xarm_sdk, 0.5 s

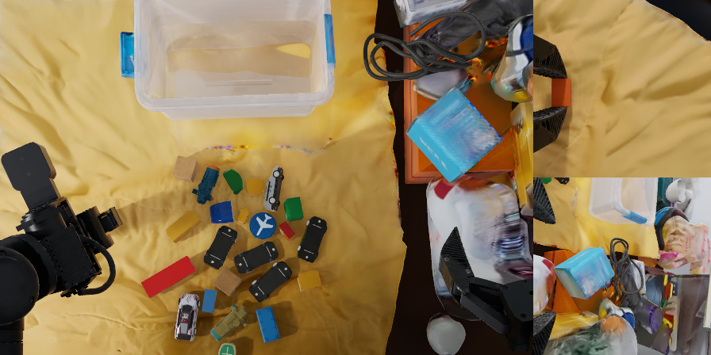R 272 -228 220, 81 11 -58, 14 -99 1, 95. L 289 290 13, 23 11 -97, 42 -91 0, 31. Camera 171 34 986, 19 0 -98, -2 -100 0
right.set_servo_cartesian([272.2, -228.3, 220.4, 179.2, -54.5, 8.5])
right.set_gripper_position(850)
left.set_servo_cartesian([289.1, 290.1, 12.5, -179.9, -14.8, 24.8])
left.set_gripper_position(277)

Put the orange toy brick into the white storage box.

left.set_servo_cartesian([296.1, 282.7, 72.3, -180.1, -15.1, 23.0])
left.set_gripper_position(156)
